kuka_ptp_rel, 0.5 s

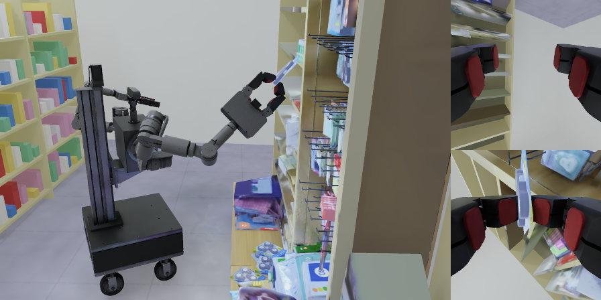R joints 88 48 -121 -76 -78 62 -68, 573 -725 1085, 82 20 53, 57 -40 -72, 2. L joints 3 -51 -78 -108 42 -84 -5, 333 513 743, 95 2 -31, -2 100 1, 106. Torso joints 206. Base. Camera -353 -2211 1394, 39 86 -34, 91 -41 0

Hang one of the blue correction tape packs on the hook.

R: PTP_REL {A1 3.68, A2 6.33, A3 7.34, A4 -4.21, A5 16.91, A6 -15.36, A7 -12.41}
R: GRIP(0.0)
